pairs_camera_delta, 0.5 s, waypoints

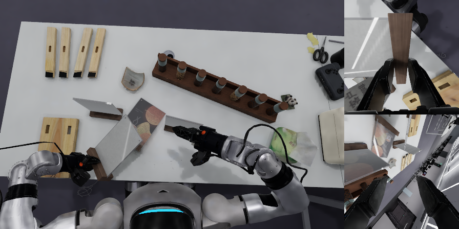R 27 44 563, -74 -24 62, -61 -12 -78, 52. L -261 169 684, 46 23 86, -68 71 17, 23. Camera 849, 5 -20 -98

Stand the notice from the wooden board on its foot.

R: position x=-8 y=+21 z=-1 rotation rx=-7.3 ry=-1.9 rz=-1.7 grip=-1 | L: position x=+58 y=-22 z=-15 rotation rx=+6.1 ry=+5.6 rz=+7.0 grip=-23
